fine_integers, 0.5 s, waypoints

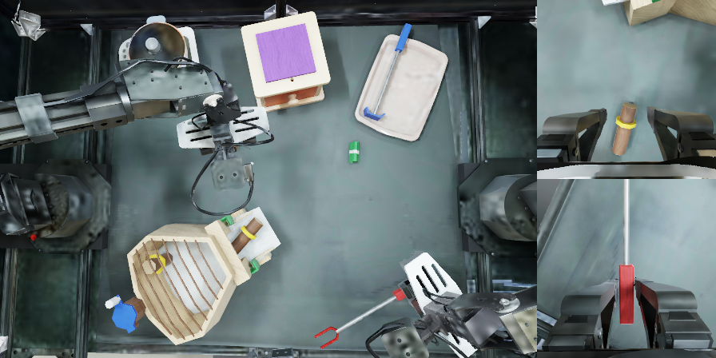R -148 -222 127, -11 18 -98, 87 50 0, 14. L 120 99 95, -19 0 -98, -21 98 4, 45. Camera -1 5 702, 9 3 -100, 0 -100 -3
-14762,-22195,12656,-14778,-25590,-1485,1450,12018,9851,9468,3143,-29358,-287,4524

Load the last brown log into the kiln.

-14756,-22204,12648,-14780,-25597,-1480,0,14378,10934,8418,-426,-28806,-83,4580
